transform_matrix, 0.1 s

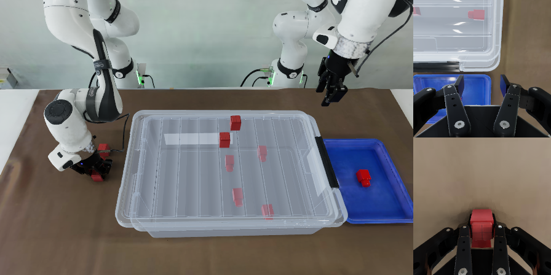R 585 -395 15, 0 0 -100, 0 -100 0, 31. L 482 335 304, 0 0 -100, -100 0 0, 56. Camera 1062 -44 886, -59 4 -80, 2 100 3
right matrix: 1.000 -0.003 -0.004 0.585 -0.003 -1.000 0.001 -0.395 -0.004 -0.001 -1.000 0.015; gripper: 0.031
left matrix: -0.003 -1.000 0.001 0.482 -1.000 0.003 0.003 0.335 -0.003 -0.001 -1.000 0.304; gripper: 0.056

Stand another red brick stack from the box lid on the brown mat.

right matrix: 1.000 0.000 -0.009 0.590 0.000 -1.000 0.003 -0.394 -0.009 -0.003 -1.000 0.014; gripper: 0.000
left matrix: -0.004 -1.000 0.001 0.482 -1.000 0.004 0.003 0.335 -0.003 -0.001 -1.000 0.304
